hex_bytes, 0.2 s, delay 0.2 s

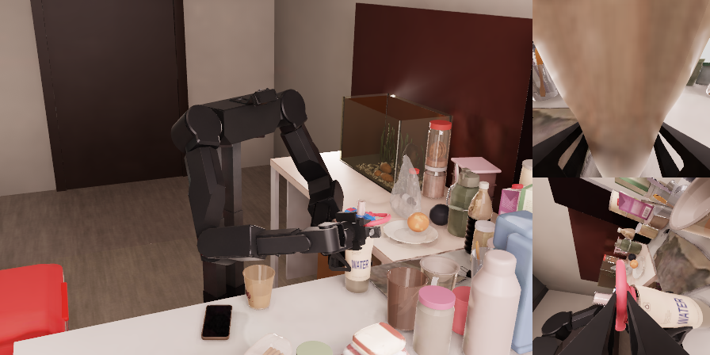R 280 649 1403, 72 8 69, 15 95 -27, 13. L 278 814 1471, 46 1 -89, -89 0 -46, 76. Base. Camera 896, 0 34 94, 100 0 0

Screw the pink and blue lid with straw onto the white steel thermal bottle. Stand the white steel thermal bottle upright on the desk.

7FE82D800808806805FFF80080080080080080046F800800800
